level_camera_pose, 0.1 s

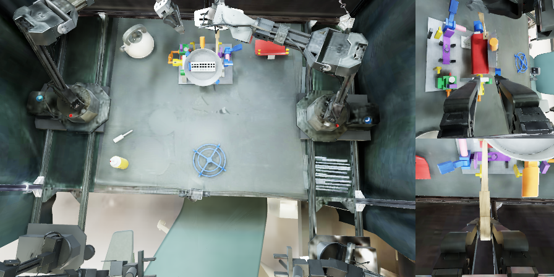R 36 810 560, -1 85 53, -100 0 -1, 11. L -87 815 533, 58 65 -48, 4 -61 -79, 20. Camera 1016, 0 98 18, 100 0 0
R509703390499585553400500499011 L478704383558565452504439421020

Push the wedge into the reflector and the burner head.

R509703389499585553400500499000 L478704383558566452504439421021
